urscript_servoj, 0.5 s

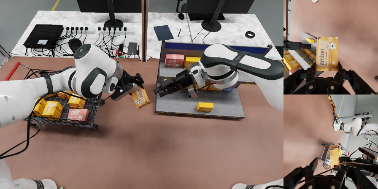R joints 22 1 7 -120 69 117 148, 421 -63 354, -24 83 -51, -28 44 85, 68. L joints -53 0 8 -119 -24 144 134, 446 41 339, 14 -48 -86, -26 82 -50, 63. Camera -6 10 1011, 54 1 -84, 2 -100 0
servoj([0.3923, 0.0179, 0.1260, -2.0999, 1.2004, 2.0446, 2.5861]) # right
rq_move(61) # right
servoj([-0.9250, -0.0030, 0.1356, -2.0845, -0.4267, 2.5214, 2.3307]) # left
rq_move(76) # left

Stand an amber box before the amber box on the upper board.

servoj([0.3846, 0.0173, 0.1308, -2.1051, 1.2125, 2.0468, 2.5705]) # right
rq_move(60) # right
servoj([-0.9267, 0.0794, 0.1292, -2.0158, -0.4523, 2.5180, 2.3747]) # left
rq_move(191) # left
